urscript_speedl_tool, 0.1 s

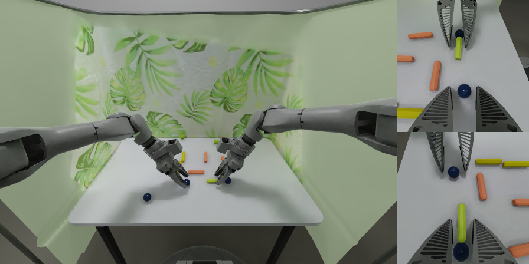R 91 568 544, -44 90 3, 5 -1 100, 44. L -62 561 527, 54 84 0, 0 0 -100, 55. Base. Camera 596, 0 50 86, 100 0 0

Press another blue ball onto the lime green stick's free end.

speedl(in_tool([-0.003, -0.001, 0.011, 0.00, 0.00, 0.00]), a=5) # right
rq_move(158) # right
speedl(in_tool([-0.008, -0.003, 0.022, 0.00, 0.00, 0.00]), a=5) # left
rq_move(134) # left
set_base([0.000, 0.000, 0.00])
